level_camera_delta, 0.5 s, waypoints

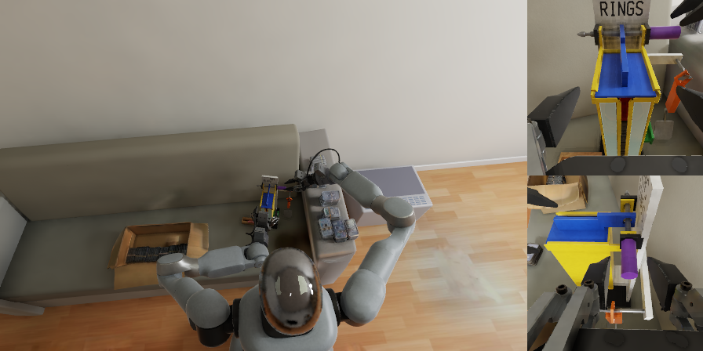R 85 1204 736, -81 58 12, 14 0 99, 38. L -17 1239 632, 14 31 94, 99 0 -15, 94. Camera 1534, -2 83 56, 100 3 0

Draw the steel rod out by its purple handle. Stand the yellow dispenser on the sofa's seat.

R473523506500500500498 L503515539500499500499
